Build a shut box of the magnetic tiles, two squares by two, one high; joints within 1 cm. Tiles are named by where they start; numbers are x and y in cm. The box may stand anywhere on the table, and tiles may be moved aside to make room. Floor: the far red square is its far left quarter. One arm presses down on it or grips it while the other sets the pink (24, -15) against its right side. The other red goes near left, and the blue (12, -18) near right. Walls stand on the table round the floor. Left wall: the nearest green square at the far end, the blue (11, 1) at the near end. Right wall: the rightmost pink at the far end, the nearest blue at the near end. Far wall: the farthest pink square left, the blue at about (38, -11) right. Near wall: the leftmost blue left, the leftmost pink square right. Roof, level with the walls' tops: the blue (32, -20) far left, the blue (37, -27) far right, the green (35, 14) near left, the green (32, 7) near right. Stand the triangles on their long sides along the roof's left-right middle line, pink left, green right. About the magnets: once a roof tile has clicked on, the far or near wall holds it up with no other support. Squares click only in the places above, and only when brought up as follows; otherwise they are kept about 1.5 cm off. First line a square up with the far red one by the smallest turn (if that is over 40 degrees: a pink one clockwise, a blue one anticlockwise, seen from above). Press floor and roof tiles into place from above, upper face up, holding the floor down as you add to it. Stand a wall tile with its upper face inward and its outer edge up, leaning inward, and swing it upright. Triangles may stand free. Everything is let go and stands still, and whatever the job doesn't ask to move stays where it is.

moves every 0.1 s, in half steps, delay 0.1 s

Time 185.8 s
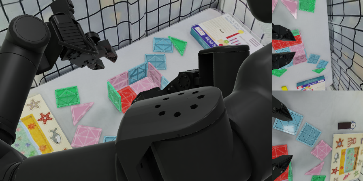C550 R497700382448585501455472585088e606648393 L477669416527581552586455525030e445612306

R519514467479530506500
R516514468476526499500
R514514475476520492500e489518444
R506508483480516493500
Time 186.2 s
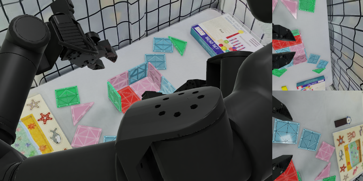C550 R501703376445584500475484595088e610655378 L477669416527581552586455525030e445612306

R505508492490510495500
R504510494492506497500
R505514496492506497500
R505516496492506497500
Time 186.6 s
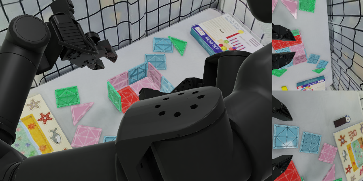C550 R501704373448585495482494598088e608656372 L477669416527581552586455525030e445612306

R504518494492506495500
R502514495492506497500
R501508497495504498500
R502504499
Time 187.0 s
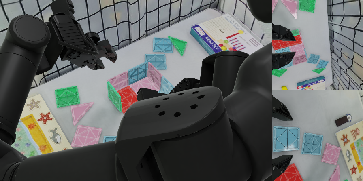C550 R501707373450586493485499599088e607657370 L477669416527581552586455525030e445612306

hold
hold
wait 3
R500516500
R500528500
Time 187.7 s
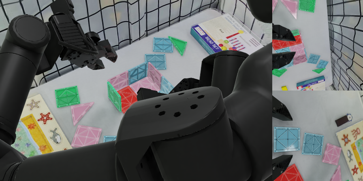C550 R502707373450587493486500599088e606657370 L477669416527581552586455525030e445612306

R505534496
R503528497
R503516497
R501512497
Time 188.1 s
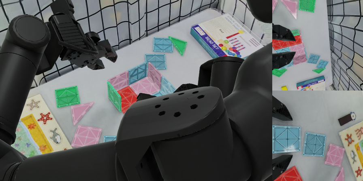C550 R502713373450587493486500599088e608657367 L477669416527581552586455525030e445612306

R501512497
R503516497
R504518499
R504518499
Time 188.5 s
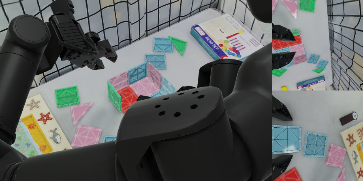C550 R501714373450586493486500599088e608657367 L477669416527581552586455525030e445612306

R502514499
R501508497
R501502497
R501500497500500500478
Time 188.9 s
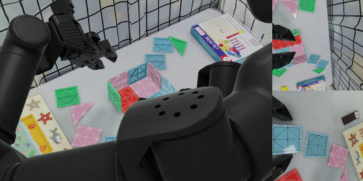C550 R502717373450587493486500599088e609658366 L477669416527581552586455525030e445612306

R501500497500500500478
R501500497500500500482
R502502499500500500492
R502502499500500500492
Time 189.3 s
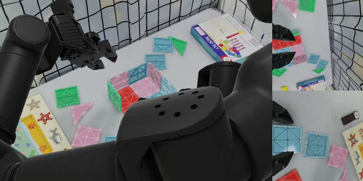C550 R501717373450586493486500599074e609658366 L477669416527581552586455525030e445612306

R502502499500500500492
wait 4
R503474501
R503446501
R489420504499498513490
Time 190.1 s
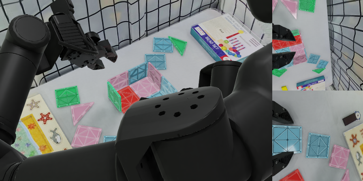C550 R503715372452587492486501599074e610657366 L477669416527581552586455525030e445612306

R484414508497496525490
R493434509496496523490
R495440521494496524490
R491436533494496528490
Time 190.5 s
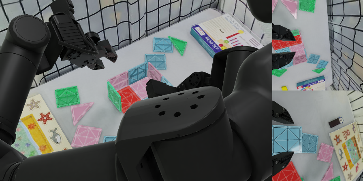C550 R501702373442581490484501599074e613657368 L477669416527581552586455525030e445612306

R494448539497498525490
R492460546495498526490
R490464557494496528490
R496476562496500523490e535490512
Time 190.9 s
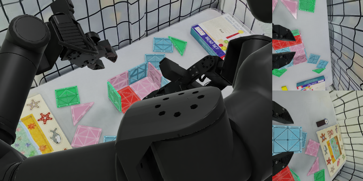C550 R499691378428568483479502598074e622656368 L477669416527581552586455525030e445612306

R494484562494500524490e527490515
R489482571494496528490
R494490569495498521490
R492490567495498521490
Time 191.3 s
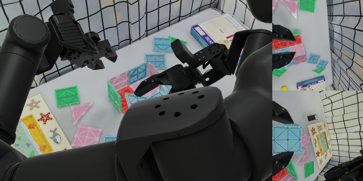C550 R497686392416550478476503597074e628654370 L477669416527581552586455525030e445612306

R485482568494496528490
R488484569497500525490
R487484567495500526490
R483478568494496530490
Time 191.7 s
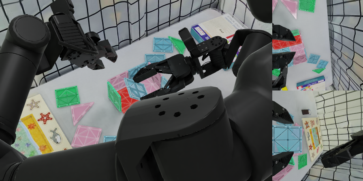C550 R495684403410534474473502596074e626654373 L477669416527581552586455525030e445612306

R487482567496498523490
R485482561495498521490e466496539 L512496508497500497500
R484478553496498523490e462494540 L522494513495498493500
R489486549498498518490 L525492514497500493500
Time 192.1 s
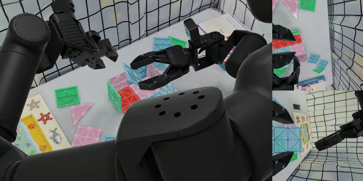C550 R493681414406519471471502596074e621654377 L478668417528581551586455525030e445612307

R488486537498498516490 L517496511
R489488526498498511490 L511496506499500498500
R490488523499500509490 L514496508497500497500
R492486523499500509490e484492525 L512496508496498495500
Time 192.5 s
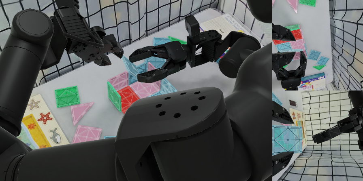C550 R492680421405508469469501595074e614653383 L482667419531581550584452526030e446612311

R493486520499500509490e487490527 L512496508
R494490517500498506490 L509498507499500496500
R492490514500498506490 L514496508
R491488514499498509490 L511496506499500496500
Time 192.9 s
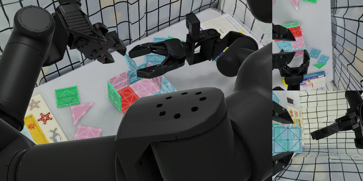C550 R492679425405503469469501595074e611652386 L484666420533581548583451527030e447612313

R491486516499498509490 L511496506
R492488514e491492516 L506498504
R495488508e501494513
R497494499
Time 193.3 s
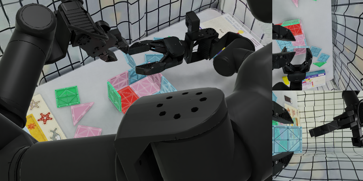C550 R491678427405499468468500595074e607651388 L486666421534581548582450527030e447612314

R496494500
R496492500
R496492500
R496492500
R498496501
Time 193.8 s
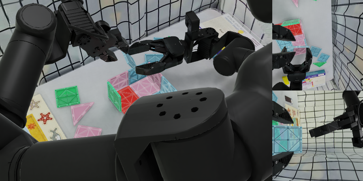C550 R491678427405500468468500595074e608651389 L486666421534581548582450528030e447612314

hold
hold
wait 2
L506518510
L514536520
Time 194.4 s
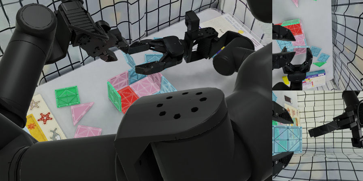C550 R491678427405499468468500595074e607651389 L486666422534581548582450527030e447613315

L520550524
L518550525
L509530513498500501469
Re509496507 L503510503498500501469
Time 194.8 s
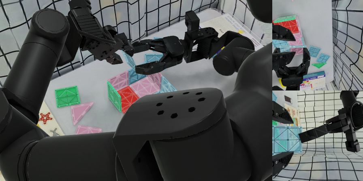C550 R491678427405499468468500595074e607650389 L489674426534581548582450527030e450615319

Re509496507 L498500501500498500478
L496500500500500500494
L497502499500500500494
L496500500500500500494
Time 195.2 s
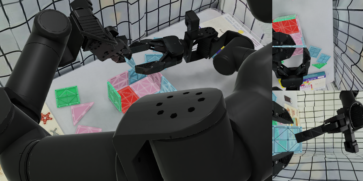C550 R490678427405499468468500595074e608650390 L490675427534581548582450527006e451616320

R500500500499500498515
R500500500499502498515
R500500500500502500512
R500502496500500500505
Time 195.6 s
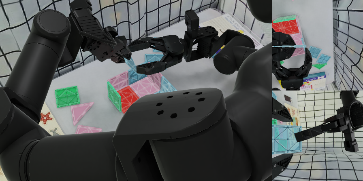C550 R490677427405500468468500595085e609650390 L490675427534581548582450528006e451616320

hold
hold
hold
R520494507
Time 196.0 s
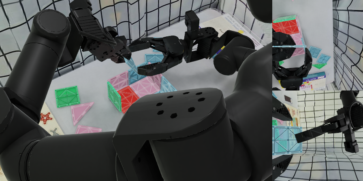C550 R490678427405500468468500595088e609650390 L490675427534581548582450528006e451616320

R542490514
R561488526 L505508490494496511494
R567486530 L507516478489494521494
R558488529 L520516475490498519494
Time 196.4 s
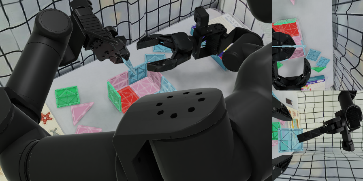C550 R497676429405499468468500595088e614649390 L488675426529583547583454530006e451616320

R556490530 L520520475490496519494
R560488533 L518520474489494521494
R560488535 L522520474488496520494
R559488535 L522520472487496522494
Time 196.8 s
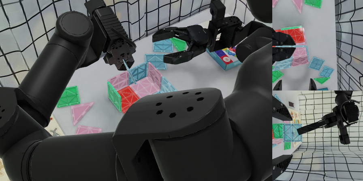C550 R511673435405500468468500595088e622647392 L490679421511591540588472538006e452618320

R561488536 L519524467485494527494
R543492528 L520518475490498519494
R535496523 L522520474488498520494
R534494521 L514522469486492529494
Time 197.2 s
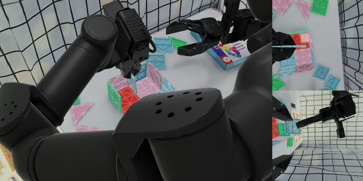C550 R520671441405500468468500595088e627645393 L492682416494594532590491543006e455620324

R525496520 L527528464484494530494
R511498511 L526530462482494531494e504444561
L519530465482494532494e501396587
L503524469483496539494
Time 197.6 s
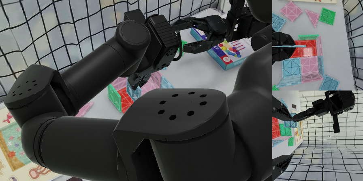C550 R524671443405500468468500595088e628644394 L496688409473594520586514549006e459617333

L497514480489498526494
L499516485492498523494e533452554
L498522484490494523494e545452562
L502522484490498523494
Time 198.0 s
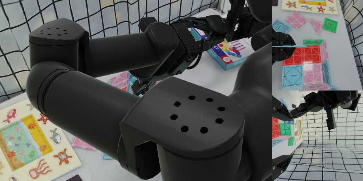C550 R524671443405500468468500595088e628644394 L496691405458590512581531550006e463604345

L495512493495498515494
L496512495497498508494e524480523
L497514497496498506494e523478521
L496512500498500507494
